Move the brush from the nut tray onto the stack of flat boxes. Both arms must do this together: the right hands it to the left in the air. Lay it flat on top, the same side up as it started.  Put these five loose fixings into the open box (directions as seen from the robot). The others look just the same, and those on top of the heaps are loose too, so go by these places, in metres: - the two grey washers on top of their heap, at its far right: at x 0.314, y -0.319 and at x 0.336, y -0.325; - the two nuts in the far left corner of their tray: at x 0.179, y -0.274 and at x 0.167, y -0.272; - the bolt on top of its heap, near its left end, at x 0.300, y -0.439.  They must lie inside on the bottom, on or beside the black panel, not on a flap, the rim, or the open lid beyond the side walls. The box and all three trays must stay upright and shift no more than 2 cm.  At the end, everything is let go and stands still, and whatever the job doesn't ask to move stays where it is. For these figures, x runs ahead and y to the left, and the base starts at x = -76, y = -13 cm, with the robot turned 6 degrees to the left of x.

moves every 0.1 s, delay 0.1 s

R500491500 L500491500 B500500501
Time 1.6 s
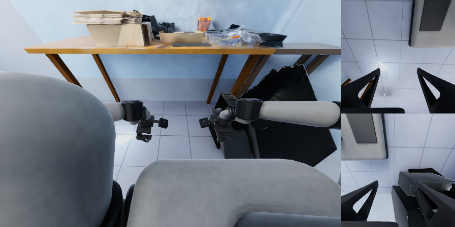C546 R561614322502600501502499600089e615525268 L468615322500600501500501400089e414527269

R501481500 L502481500
R501462500 L501463500
R500448501 L501449502
R501443503e493459480 L500444503e507459482
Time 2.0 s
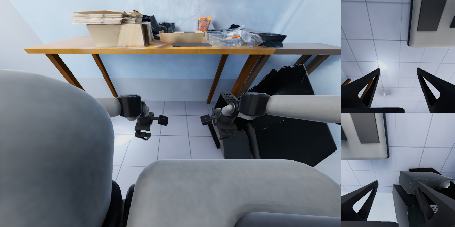C546 R561605321502600500502500600089e614520265 L469606322500600501500501400089e414522266

R501446501e491461479 L499446502e509460480
R503456504 L500457503
R503468505 L500469505
R502486499 L501487499
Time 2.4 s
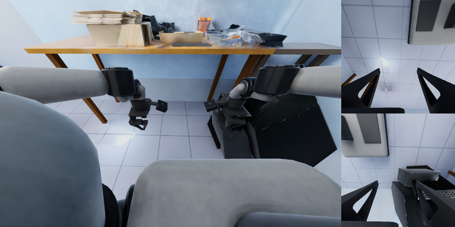C546 R561586323502600502501498600089e612508259 L468587323499600502501502400089e416509260

R501495498e497494496 L501496498e503494497
R500498498 L502498499
R501498501 L502499500
R500498503 L503499502
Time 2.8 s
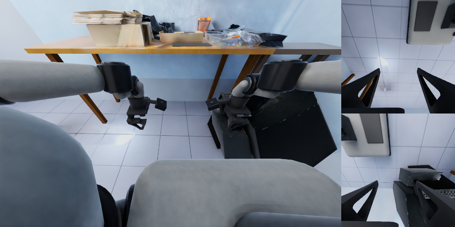C546 R562584321502600499502501600089e611506257 L468585322500600501501501400089e417507258

R500498503 L503499502
L502500500
hold
R500492501e500493500 L501493501e500493500
